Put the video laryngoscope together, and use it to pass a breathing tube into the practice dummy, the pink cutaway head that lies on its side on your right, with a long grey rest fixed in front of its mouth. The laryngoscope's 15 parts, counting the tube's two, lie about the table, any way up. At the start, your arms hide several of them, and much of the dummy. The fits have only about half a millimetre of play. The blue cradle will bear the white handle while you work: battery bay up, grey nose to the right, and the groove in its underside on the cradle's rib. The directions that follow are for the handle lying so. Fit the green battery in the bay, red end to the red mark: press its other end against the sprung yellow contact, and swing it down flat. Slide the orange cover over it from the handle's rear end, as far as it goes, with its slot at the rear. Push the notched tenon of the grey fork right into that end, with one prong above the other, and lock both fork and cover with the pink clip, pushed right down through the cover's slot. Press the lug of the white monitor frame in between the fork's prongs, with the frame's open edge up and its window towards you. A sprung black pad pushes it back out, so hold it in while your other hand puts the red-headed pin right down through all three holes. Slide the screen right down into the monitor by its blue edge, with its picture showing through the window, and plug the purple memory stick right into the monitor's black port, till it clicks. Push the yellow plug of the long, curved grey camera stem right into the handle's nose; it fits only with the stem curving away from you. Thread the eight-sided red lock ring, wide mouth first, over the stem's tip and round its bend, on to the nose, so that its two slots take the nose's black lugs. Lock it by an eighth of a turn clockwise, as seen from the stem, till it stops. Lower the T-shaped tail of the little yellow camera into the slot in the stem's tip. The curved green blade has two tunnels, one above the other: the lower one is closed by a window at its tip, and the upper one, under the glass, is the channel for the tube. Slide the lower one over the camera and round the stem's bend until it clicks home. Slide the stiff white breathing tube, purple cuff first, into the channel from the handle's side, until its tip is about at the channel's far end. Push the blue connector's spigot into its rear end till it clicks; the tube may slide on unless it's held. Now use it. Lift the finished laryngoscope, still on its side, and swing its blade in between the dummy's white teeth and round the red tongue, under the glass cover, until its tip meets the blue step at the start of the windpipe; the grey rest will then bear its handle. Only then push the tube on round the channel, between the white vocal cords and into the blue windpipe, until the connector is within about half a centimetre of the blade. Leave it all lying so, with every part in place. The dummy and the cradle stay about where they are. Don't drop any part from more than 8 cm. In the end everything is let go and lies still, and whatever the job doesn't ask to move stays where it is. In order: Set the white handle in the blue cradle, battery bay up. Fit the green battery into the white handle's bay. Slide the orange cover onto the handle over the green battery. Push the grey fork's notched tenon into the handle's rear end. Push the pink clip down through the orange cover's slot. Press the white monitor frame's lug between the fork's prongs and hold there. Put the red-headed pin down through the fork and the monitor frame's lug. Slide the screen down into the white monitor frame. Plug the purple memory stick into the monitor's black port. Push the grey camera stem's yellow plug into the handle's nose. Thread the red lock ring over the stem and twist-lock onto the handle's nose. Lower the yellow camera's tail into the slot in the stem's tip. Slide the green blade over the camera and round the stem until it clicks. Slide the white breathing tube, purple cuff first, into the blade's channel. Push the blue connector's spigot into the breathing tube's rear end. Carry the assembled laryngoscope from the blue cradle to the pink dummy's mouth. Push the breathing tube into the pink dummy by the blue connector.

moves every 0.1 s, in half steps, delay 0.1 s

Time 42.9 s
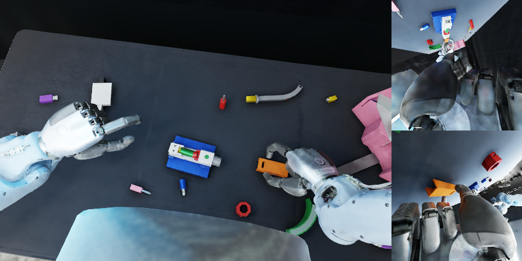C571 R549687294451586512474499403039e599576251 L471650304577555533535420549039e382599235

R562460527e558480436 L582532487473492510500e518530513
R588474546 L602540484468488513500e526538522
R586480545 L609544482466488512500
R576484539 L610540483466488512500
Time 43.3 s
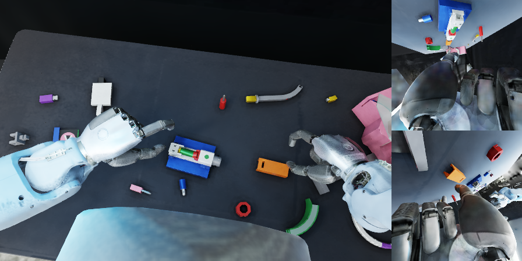C571 R563680301451586512475499403039e607572242 L489657301570567527536435567039e387605239

R556488529 L612542484463488512506
R540492520 L613540483466488512506
R520496510 L610540483466488512507
R505498504 L612540481465488514505
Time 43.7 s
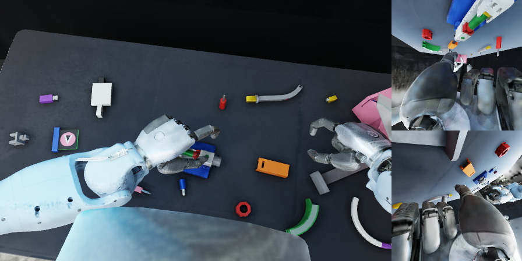C571 R574677306451586512474499403039e609572238 L512666298561578514534459585045e400613249

L613540483466488512500
L613540483466488512500
L600536483469490512500
L592530484473492510500
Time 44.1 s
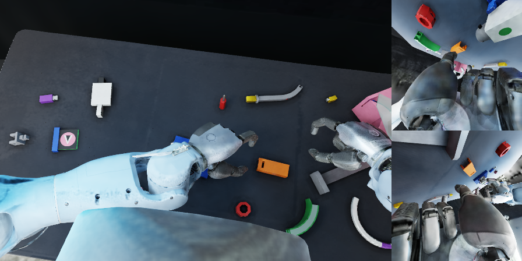C571 R574677306451586512474499403039e610572238 L534675296552585498528485595048e419621257

L568522489481494506500
L549514492486494505500
L522510497493496502500
L508502496
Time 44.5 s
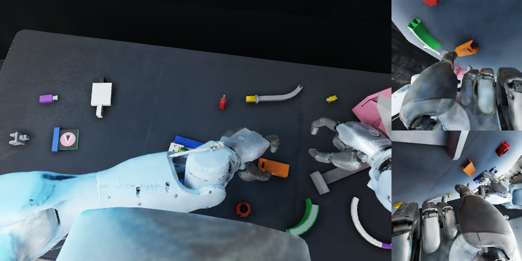C571 R574677306451586512474499403039e610572238 L547679294548587489524499597048e433624259

hold
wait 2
L503512500
L506522499
L511534496498502499496
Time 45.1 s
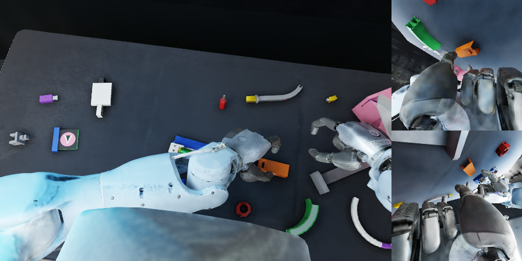C571 R574677306451586512474499403039e610572238 L548681294549587489523499597048e435625258

L515544494
L512536494
L508526496
L506512499500500500487
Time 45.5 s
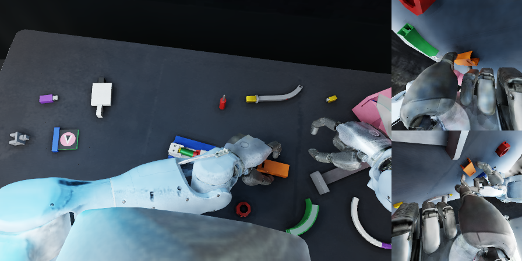C571 R574677306451586512474499403039e610572238 L550688293549586488524500597046e439627257

L502504497500500500487
L500500500500500500495
hold
hold
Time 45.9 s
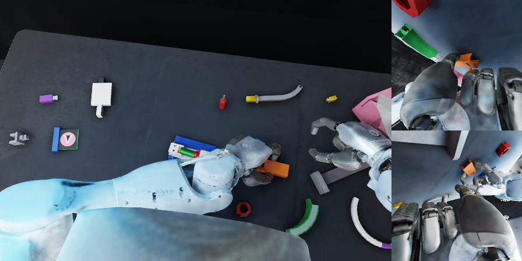C571 R574677306451586512474499403039e610572238 L550689293549586488524500597032e440628257

hold
L500500500500500500469
L500500500500500500469
L500500500500500500476
L500500500500500500476
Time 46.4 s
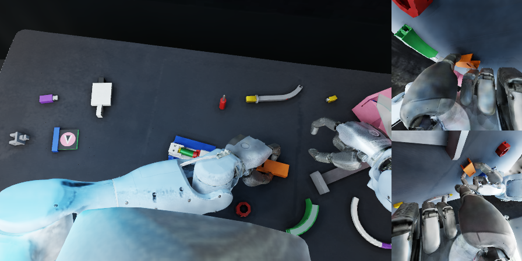C571 R574677306451586512474499403039e610572238 L550689293549586488524500597027e439628257

L500500500500500500476
L500490500
L500478500
L500470500
L500468500
L499474502
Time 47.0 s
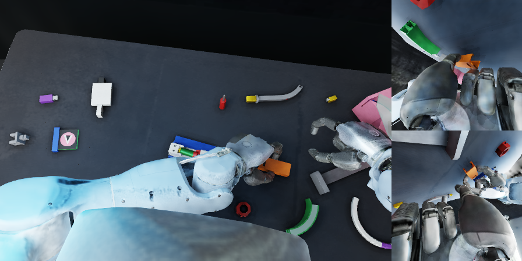C571 R574677306451586512474499403039e610572238 L550685292549586488524500597027e438626258

L499480502
L500490500
Le500508493
Le500508493
